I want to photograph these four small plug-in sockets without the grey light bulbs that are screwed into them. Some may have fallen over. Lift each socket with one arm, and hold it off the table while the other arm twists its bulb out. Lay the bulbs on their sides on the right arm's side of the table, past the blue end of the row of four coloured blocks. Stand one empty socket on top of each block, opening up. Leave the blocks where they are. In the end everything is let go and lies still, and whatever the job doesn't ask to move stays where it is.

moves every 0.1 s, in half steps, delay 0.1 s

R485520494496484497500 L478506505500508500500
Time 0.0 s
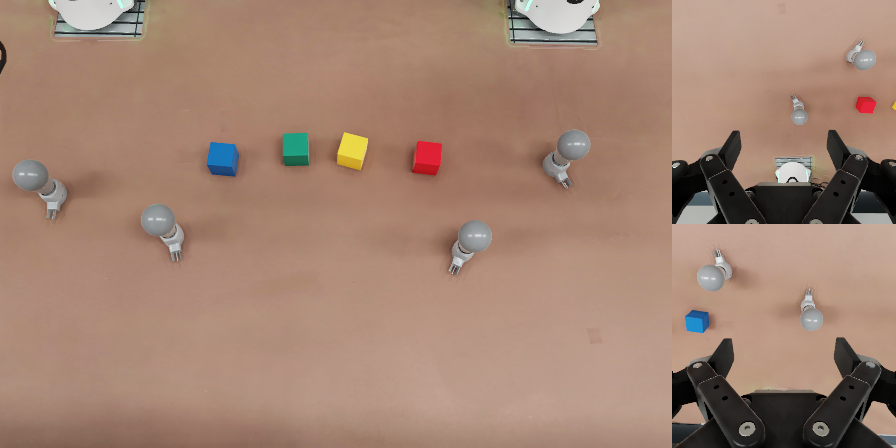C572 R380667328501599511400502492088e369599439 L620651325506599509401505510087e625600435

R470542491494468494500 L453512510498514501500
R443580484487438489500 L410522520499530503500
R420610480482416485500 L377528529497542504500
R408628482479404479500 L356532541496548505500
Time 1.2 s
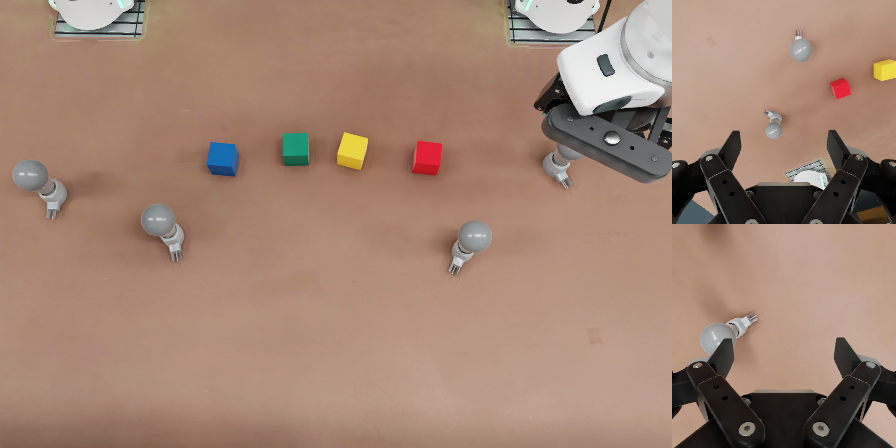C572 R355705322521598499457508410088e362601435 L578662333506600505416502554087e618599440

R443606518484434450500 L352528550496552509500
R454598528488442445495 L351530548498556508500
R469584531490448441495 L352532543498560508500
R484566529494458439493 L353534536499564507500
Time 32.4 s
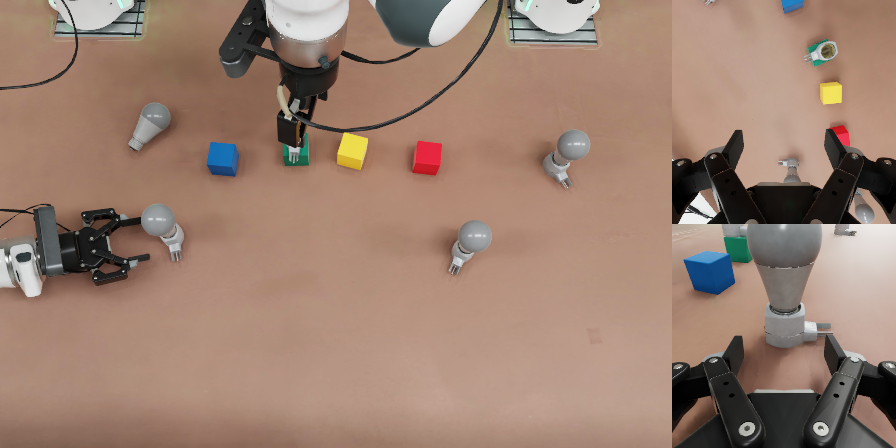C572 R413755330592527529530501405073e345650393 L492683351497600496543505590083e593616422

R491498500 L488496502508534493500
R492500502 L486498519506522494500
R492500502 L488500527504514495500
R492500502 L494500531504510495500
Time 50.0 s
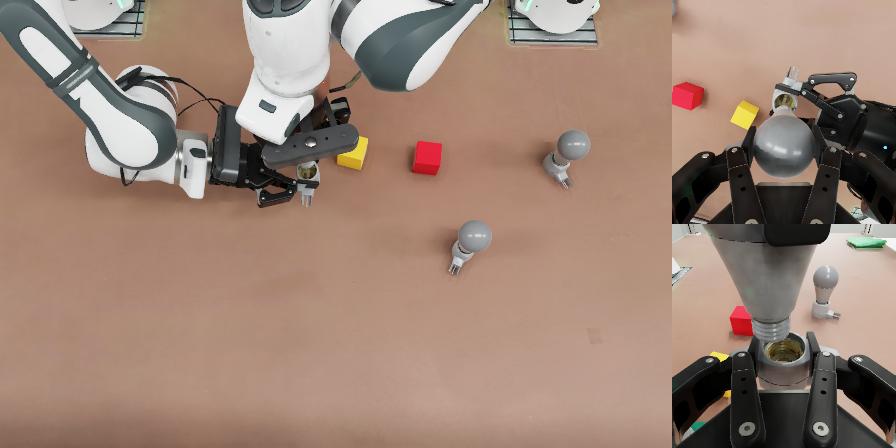C572 R495720349596529502502500400042e375618411 L490698350501600501403501475059e583623423

L497500495
L500500496
hold
hold
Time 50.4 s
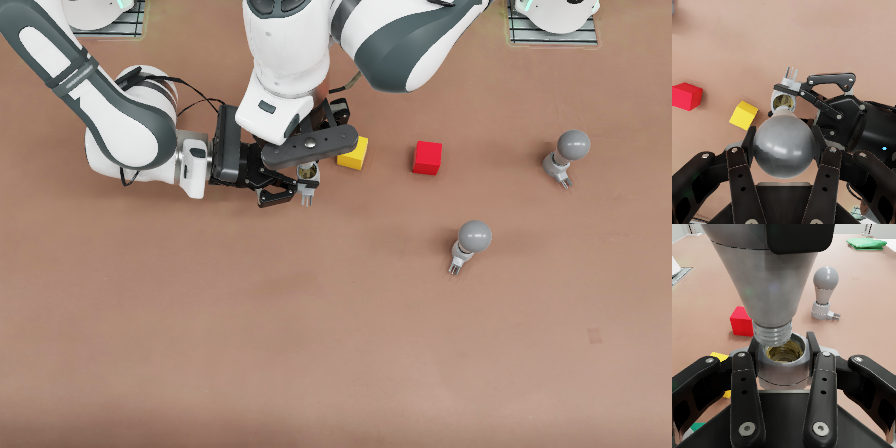C572 R495720349596529502502500400042e375618411 L489698349501600501403501475059e583623423

L501474497
L500448500
L487442543489516501490
L478442592482532501490
L469464638472546499490
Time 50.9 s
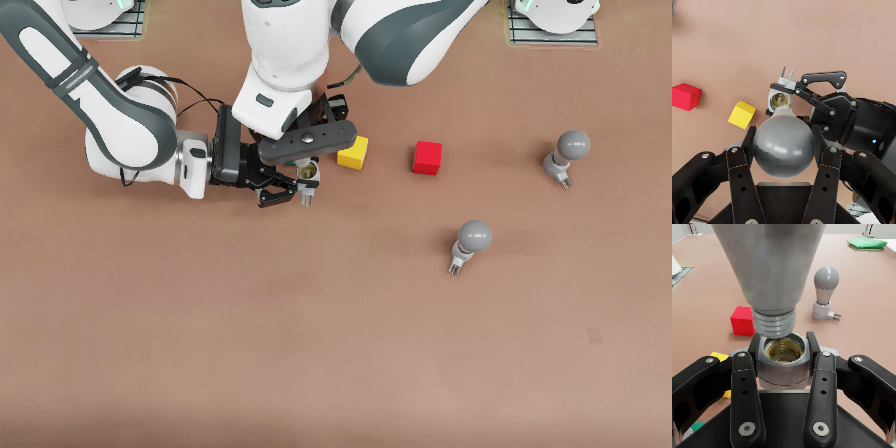C572 R495720349596529503503500400042e375619411 L487695351498600499402498478059e584621425

L476488664466552496490
R477500513500498500490 L484506673461554496490
R456498524500494500490 L492516667460554497490
R413496550501488502490 L486526652456554499490
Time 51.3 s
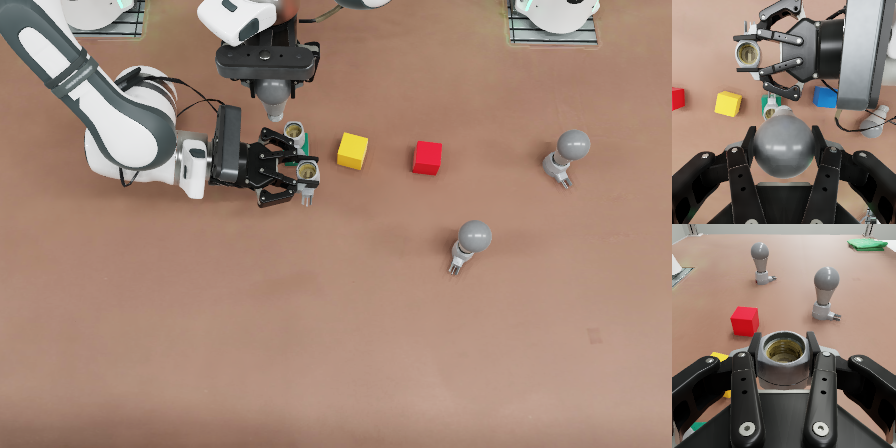C572 R495720349596529503503500400042e374618411 L476693374494599486400494503059e587611436

R377494570499484503490 L474530640454552503490
R350490588500484504490 L451538623452546508490
R336484595498482505490 L432542613451542511490
R336488600498482508490 L412548597450536516490
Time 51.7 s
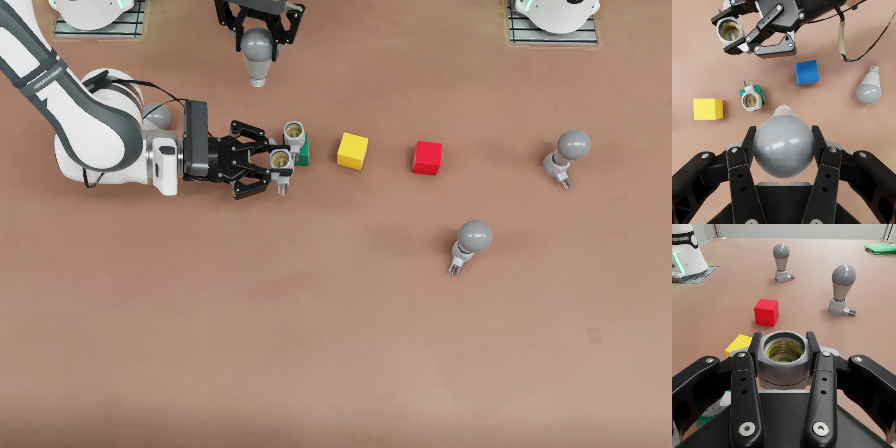C572 R480720356596526512512500401042e368615413 L467700395484593467405495531059e589606447

R340492600498484508490 L396552585452534520490
R360514589498486508490 L377560568452530524490
R378536581498488508490 L363568555453530526490
R416566558498492505490 L352572543455526527490
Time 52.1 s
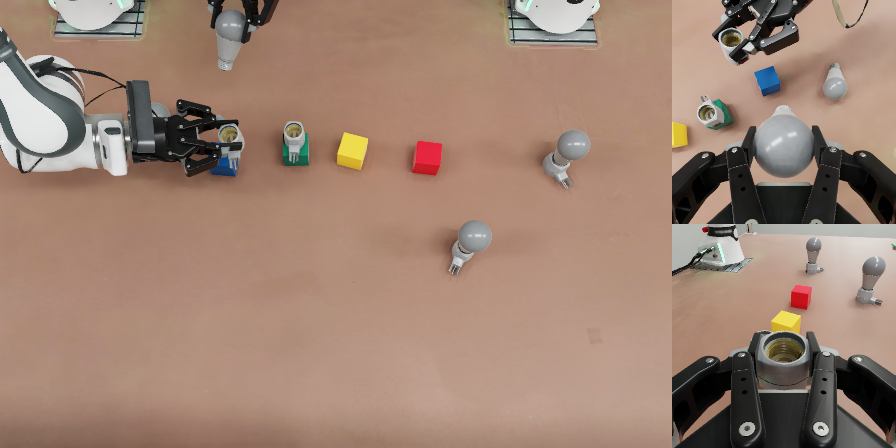C572 R458721369594527521522500402042e362609421 L453708409467580449413496549059e582609450

R451586539 L338570534455524530490
R476588522 L329566530454524532490
R492588511 L325564530454524532490
R496574502 L330566528456522531490
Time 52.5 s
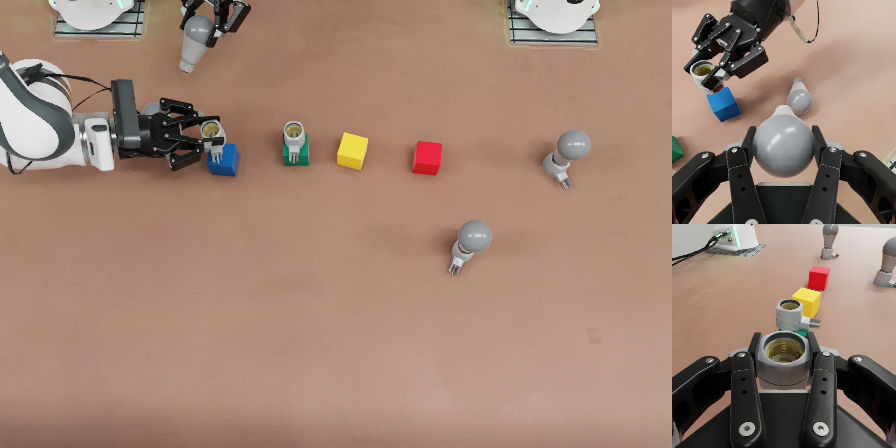C572 R450731375593528524525500403042e359611418 L434720416450561439421497561059e568621453

R499558494 L335564525457518530490
R498536492 L352568518464516527490
R498522492497500506490 L365572513471514525490
R497514495498500508490 L386576501478510522490
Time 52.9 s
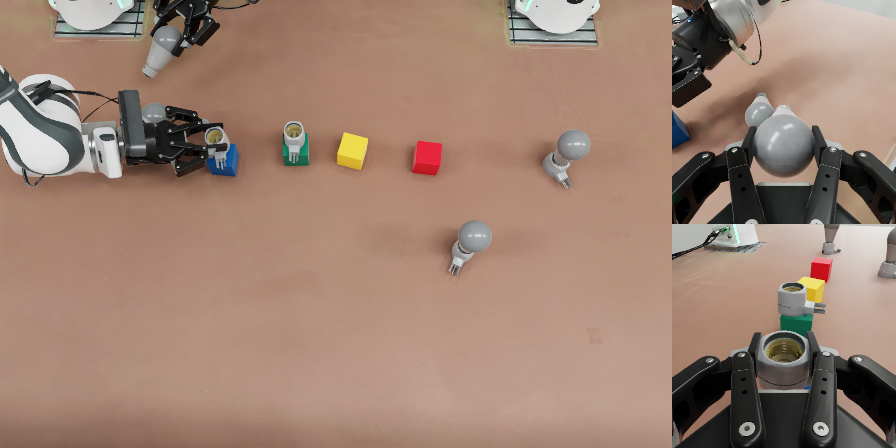C572 R450738375594526524525501403042e357617412 L417732421439545435427500569059e555638457

R495512496496500509490 L403578494484506516490
R496512497498500508490 L422568491489502513490
R495512498498500508490 L433554491491502512490
R495512498498500508490 L444532494490502510490
